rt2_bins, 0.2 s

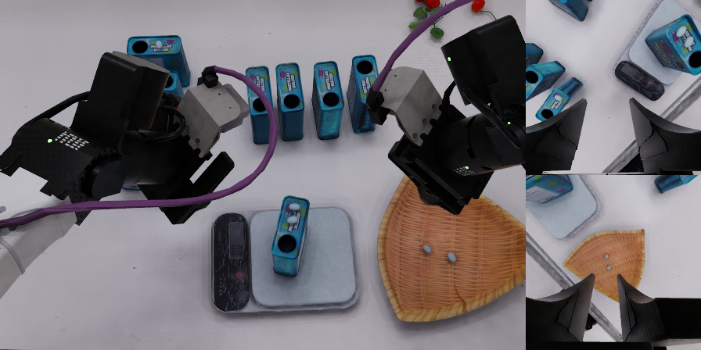R 273 -148 191, 22 37 -90, 85 -53 -1, 33. L 285 142 162, 35 -45 -82, -78 -63 0, 63. Camera 1 13 855, 39 5 -92, 4 -100 -4

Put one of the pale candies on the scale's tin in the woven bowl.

0 118 172 128 126 129 154 177 146 160 121 128 132 81 88
